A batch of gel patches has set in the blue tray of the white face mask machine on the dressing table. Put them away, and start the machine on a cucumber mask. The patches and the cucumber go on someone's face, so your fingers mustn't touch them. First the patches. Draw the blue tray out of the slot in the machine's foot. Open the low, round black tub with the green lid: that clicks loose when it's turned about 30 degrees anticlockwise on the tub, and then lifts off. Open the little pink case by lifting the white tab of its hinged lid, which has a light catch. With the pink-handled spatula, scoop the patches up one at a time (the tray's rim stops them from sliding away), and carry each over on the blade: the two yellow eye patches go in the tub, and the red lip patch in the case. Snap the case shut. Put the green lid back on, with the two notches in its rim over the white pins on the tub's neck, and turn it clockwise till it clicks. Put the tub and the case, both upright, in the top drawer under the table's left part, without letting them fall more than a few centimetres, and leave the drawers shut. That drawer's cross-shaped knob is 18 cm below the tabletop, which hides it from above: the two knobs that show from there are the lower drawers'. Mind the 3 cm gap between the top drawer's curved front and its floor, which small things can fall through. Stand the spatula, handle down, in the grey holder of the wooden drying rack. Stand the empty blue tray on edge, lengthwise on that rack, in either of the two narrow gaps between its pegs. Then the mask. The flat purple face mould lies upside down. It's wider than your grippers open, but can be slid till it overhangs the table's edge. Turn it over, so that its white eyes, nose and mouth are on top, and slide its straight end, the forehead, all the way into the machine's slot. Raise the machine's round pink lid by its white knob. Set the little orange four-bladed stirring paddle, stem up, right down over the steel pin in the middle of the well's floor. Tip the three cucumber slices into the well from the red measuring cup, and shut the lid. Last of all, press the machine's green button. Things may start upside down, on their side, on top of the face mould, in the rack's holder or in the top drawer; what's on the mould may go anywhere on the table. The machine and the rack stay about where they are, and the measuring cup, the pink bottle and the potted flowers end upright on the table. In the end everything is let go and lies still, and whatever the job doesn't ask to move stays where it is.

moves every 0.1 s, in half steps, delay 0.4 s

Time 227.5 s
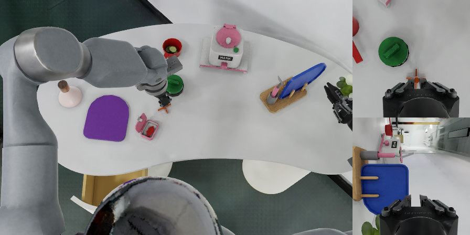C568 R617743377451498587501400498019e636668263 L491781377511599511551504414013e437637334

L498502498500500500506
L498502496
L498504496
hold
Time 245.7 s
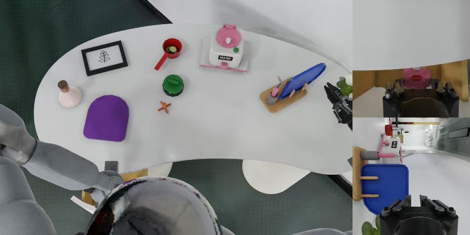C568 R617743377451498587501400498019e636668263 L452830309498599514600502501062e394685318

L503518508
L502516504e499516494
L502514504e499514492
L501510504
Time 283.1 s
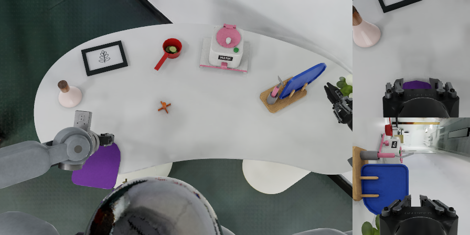C568 R617743377451498587501400498019e636668263 L440782349503590544599502489062e361678278

L516460544498510466500
L513462541497508464500
L507466537497506464500
L504470532497504464500
L500472528495502464500
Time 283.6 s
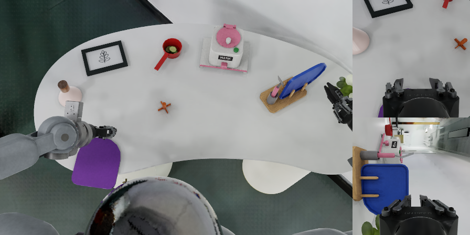C568 R617743377451498587501400498019e636668263 L446776354524588541597482482062e359673274

L499476522495500464500
L496480517495498464500
L493484509495496462500
L491486505495496462500
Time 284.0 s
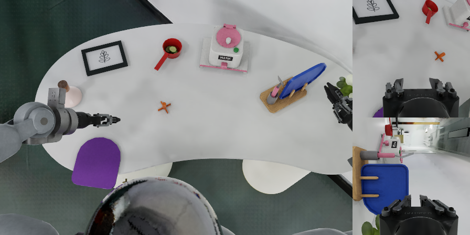C568 R617743377451498587501400498019e636668263 L451769359550579536587455478062e358670271

L488492498495494464500
L488492498495490464500
L486496488494488465500
L486498484495488464500
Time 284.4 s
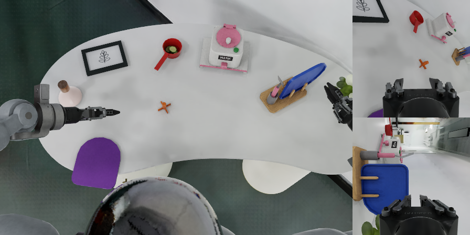C568 R617743377451498587501400498019e636668263 L452762362570562534570432479062e357670269

L485500478496486466474
L485504474496484466474
L482504466496482466481
L479510460496480468494
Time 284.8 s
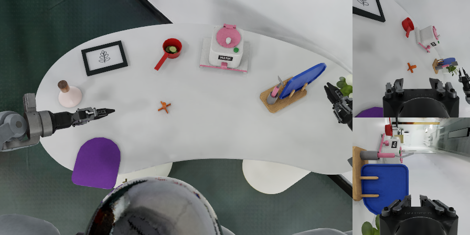C568 R617743377451498587501400498019e636668263 L451759360583542537550415485062e357671269

L478512454496476470500
L477514448495474472500
L476518439495472474500
L476518437497472476500
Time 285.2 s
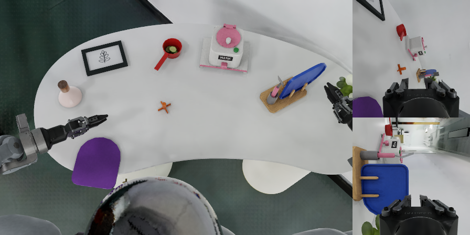C568 R617743377451498587501400498019e636668263 L447757355586521547528404492037e357673267

L477524430496472480500
L473524433496470484500e503530473
L483520448497480488500e503526475
L484518452499480492500
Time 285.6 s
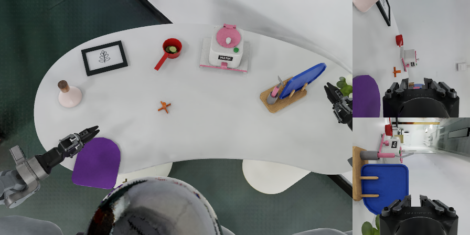C568 R617743377451498587501400498019e636668263 L441759345577506564509400497036e357676265

L474516451501474494500
L478526436497476494500
L478528438498478496500
L476528439498476498500e507530457
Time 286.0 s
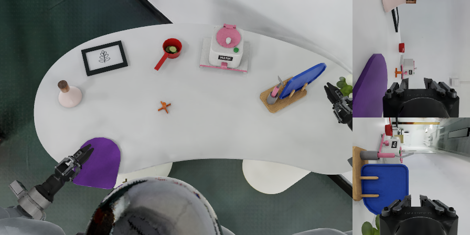C568 R617743377451498587501400498019e636668263 L436763334564500577500400500036e358681261

L473532433496476501500e507532445
L480520456498484500500
L481520460499486504500
L474526455499482506500
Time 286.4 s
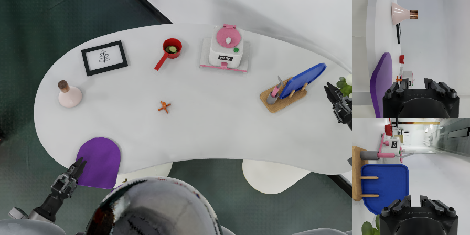C568 R617743377451498587501400498019e636668263 L430767323549498587497400500036e359686258

L479534442497482504500e514524420
L480524456499486504500
L485528478501492504500
L491532491
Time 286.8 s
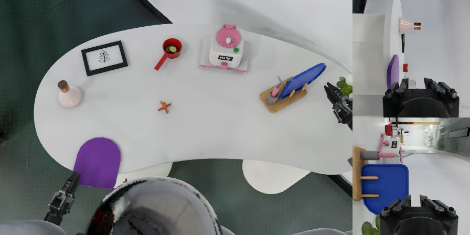C568 R617743377451498587501400498019e636668263 L426771313537500593498400501036e360691249

L496532497500498500500e519524455
L495526495e516516452
L493522495
L496518497500498502500
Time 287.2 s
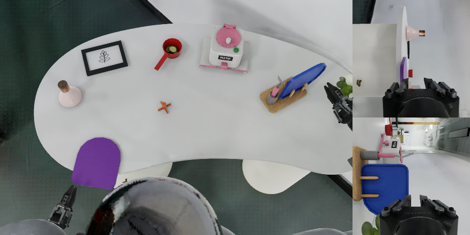C568 R617743377451498587501400498019e636668263 L423777306529502596500400502036e363696239

L499516496
L500512498e515508462
L500512500e517508456
L494514497
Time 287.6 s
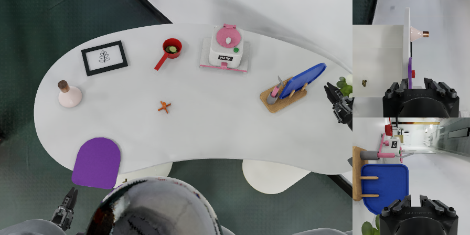C568 R617743377451498587501400498019e636668263 L422782305529502596500400502036e366699232

L496512497
L498506498
Le506500483
Le506500483
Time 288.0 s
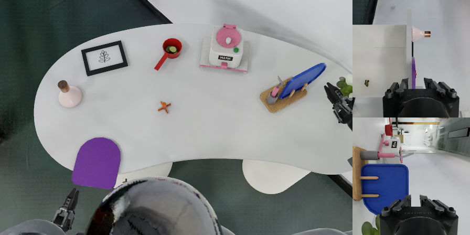C568 R617743377451498587501400498019e636668263 L422784305528502596500400502036e368701227

hold
L501502496
L502502498
L502502498
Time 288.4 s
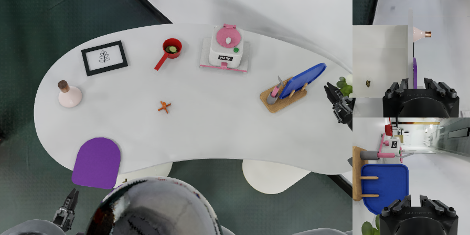C568 R617743377451498587501400498019e636668263 L422785305528501596500400501036e369701225

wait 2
R487494510496500499505 L507502521
R474488519492500497505 L511500541
R478482517 L511494539
R480480517498500500500 L510494529e508504483
R480488517494500499500 L507498525e509504479
R478482517494500499500 L503496522
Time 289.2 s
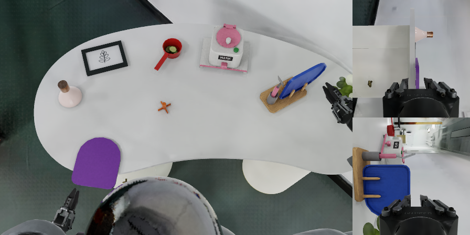C568 R615744378451501587499400501021e637668263 L423786307528503596501400503036e370702224

R482482514 L504496514
R485486510498500500500 L505496509
R487492508496500499500 L503496510
R489490507 L503496508e508502483
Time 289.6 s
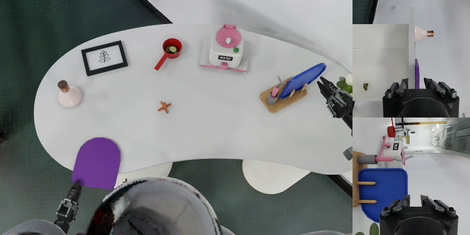C568 R611742381451505587498400505023e637665260 L424786313528502596501400502036e371703223

R491488509498500500500 L503498508e510502481
R491492507 L499498504
R491492507498500500500 L501498504
R493494505 L501498504
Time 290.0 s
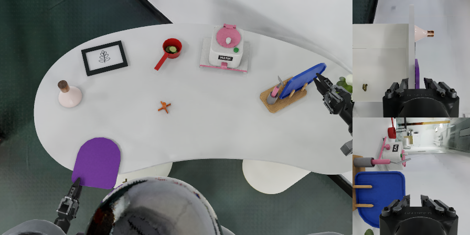C568 R608740383451508587497400508023e638664259 L425786314528502596501400502036e371704223

R497494504 L501498504
R500496502 L501498504e503500492
Le503500492
hold
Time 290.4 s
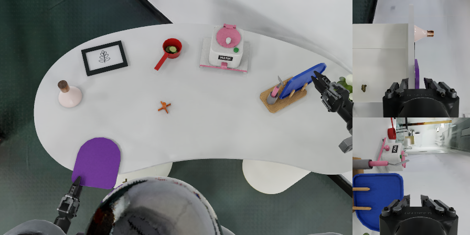C568 R606739384451510586497401510023e638663258 L425786315528502596501400502036e372704221

hold
R483492512494500497500 L502500498
R467484524487498496500
R455468530488498498500 L502498498498500500464
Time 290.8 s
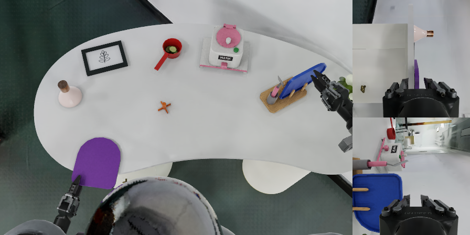C568 R606739384451510586497401510023e638663258 L425786316528502596501400502036e373704220

R455472528488498498500 L502498500500500500464
R453476524488498498500 L498498502500500502475e506500487
R453476524486498498500 L496502502500498502491e506502487
R450476522485498496500 L496502501500498500491
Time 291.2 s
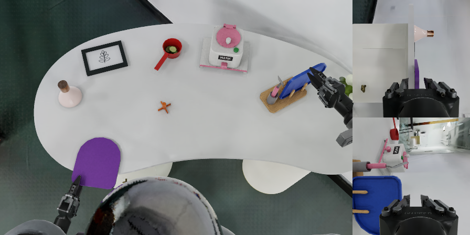C568 R602738387451517585495402517023e638662257 L425786315528502596500400502031e373704220

R451476524487498496500 L498502500500500500491
R448478521485496496500 L498482502
R450482518485496496500 L500464502
R452482518485498496500e498502516 L515444504500506500491e479458493
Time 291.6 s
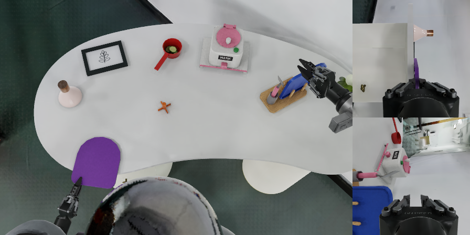C568 R594735391451528583492404528023e638660256 L425785315528502596501400502009e373704218

R452486516485498496500e497502521 L531436506500510500491e478456499
R455488512488498498500 L541432509502514498491
R463494507488498498500 L550434510502518498491
R471492508490498497500 L546442510502516500491
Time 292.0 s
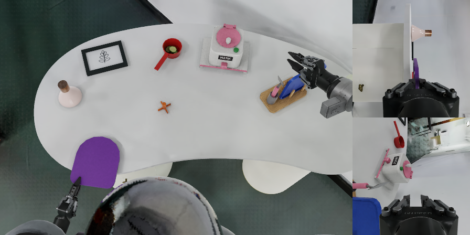C568 R586732395452539578489409539023e638658259 L426782315529503596501400503009e371700219

R471492508491498495500 L545442508502516500491
R469494506489498495500 L547440508502518498491
R469494506490498497500 L545442508502518498491
R470494506490498497500 L547442508502516500491e481464527
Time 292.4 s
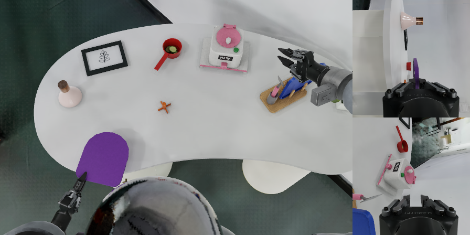C568 R579730397452548574486413548023e637657263 L434770316538503592501400503009e365691221

R470498502488498498500 L549442508502518500491e481460529
R474496503492498497500 L539448507502514498491
R472498502489498495500 L521472505525508537491
R468502498485498496500 L506492501550502574491
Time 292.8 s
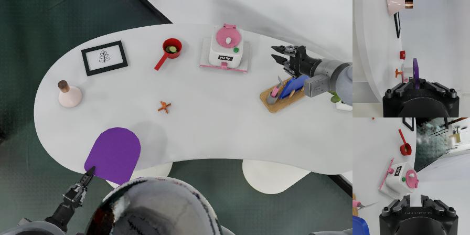C568 R574730398453555569484418555023e636656267 L443760317549503587502400503009e361684228

R462498499485498496500e490500532 L498496502559500585491
R466502498485498494500e488502532 L498496502559500585491e516506437
R465506494483498496500 L499494504559500585491e544522369
R467510492483498496500 L487494508566496592491e568532336
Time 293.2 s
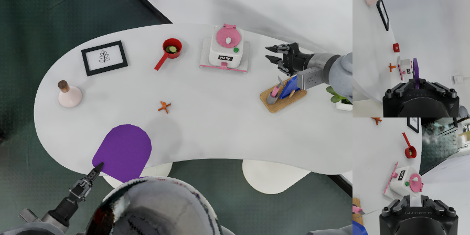C568 R569731398454562563482424562023e634654271 L449753318556503583521403489009e358678231

R471508492483498496500 L483494510573496602491e586538338
R468506490485498496500 L481494510579496611491e616550330
R472508489485498494500 L481496510584494618491e648564328
R472512483483498494500 L479496511588494626491e677574337
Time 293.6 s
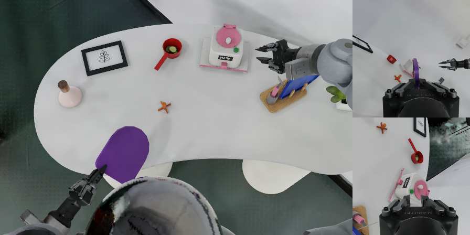C568 R562732396456571555479432570023e632653277 L451753317557502582565438456009e362680221

R472514483483498494500 L477498511591494632491e698580356
R474514483485498496500 L477500511594494635491e701580382
R475518481485498496500 L479500511596494639491e686574412
R479522474483500494500 L485502508599494643491e675568436
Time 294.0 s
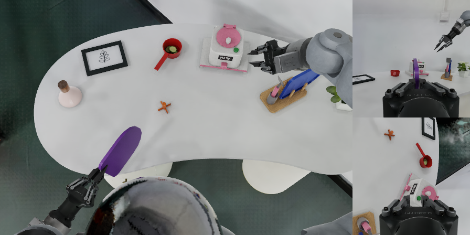C568 R556734393458579545476442578023e629651283 L451752317557499582582498443009e377687199

R478524472483498494500 L490500503601496646491e648556455
R478522472483498494500e485510524 L496498501604500652491e607540470
R483522474485500496500e489512522 L530502500586510620491e552536495
R481522474488498498500 L568504499565522585491e504534520
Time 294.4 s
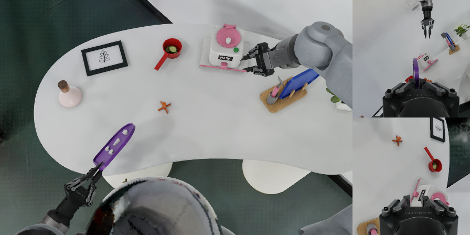C568 R552737389460585536473452584023e626650289 L449752318556499583565563457009e398696183

R487520477488498498500 L583506500542526549491e470530534
R489520479487500496500 L579512506518524514491
R489522477489500495500 L570518509504518501491
R487522473490498497500 L572520511500518498491e463530545
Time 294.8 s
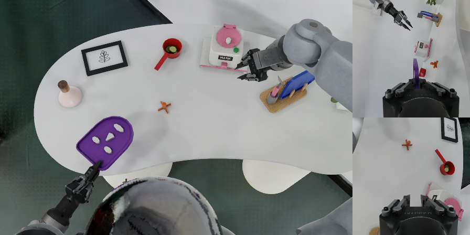C568 R548741383463589526471463588023e623650293 L449755320557501582515598489009e409702180

R492516481492498499500 L545512506500512498491e458512538
R492516483492498497500 L541512507500512500491
R491520479492500497500 L557516507500514500491
R489524473490500497500e493514511 L572516511502516500491
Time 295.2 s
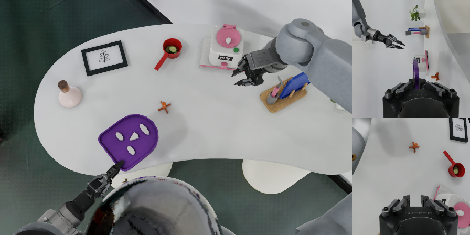C568 R546744379465592519470470591023e622650296 L465757321569499573501600501009e405708187

R493518479492498497500 L545510508500510500491e475518539
R492516483494498497500 L543512507500512500491e469518544
R491518479492500497500 L557516507500516500491
R490524471490500497500 L574518511500518498491
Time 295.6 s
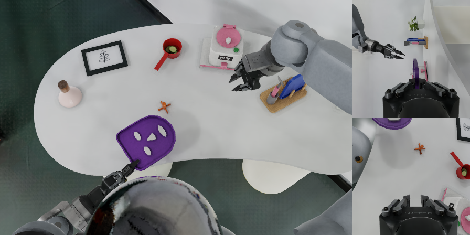C568 R544747375466593513470476592023e620651298 L476760322575498566501600501009e400713194

R494518481494498499500 L545512508500510500491
R494516481494498499500 L543512509500510500491e484520546
R493518475490498497500 L557518507500516500491e482528563
R492524469488498498500 L570522509502520500491
